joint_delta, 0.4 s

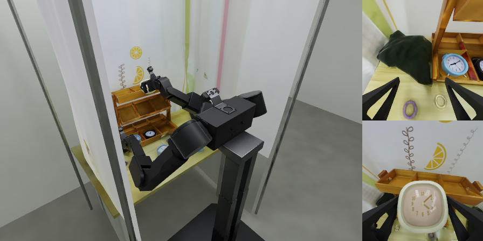R joints -61 1 45 -83 -8 -41 74, 738 -16 456, 92 2 -39, 4 -100 4, 94. L joints 31 -16 -26 67 26 14 -38, 732 224 110, 79 -2 -61, -3 -100 0, 97. Torso joints 40. Base. Camera -350 650 1045, 62 -54 -56, -65 -76 0

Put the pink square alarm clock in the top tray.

R411461443720396583420481 L500500500500500500500501 B500500500
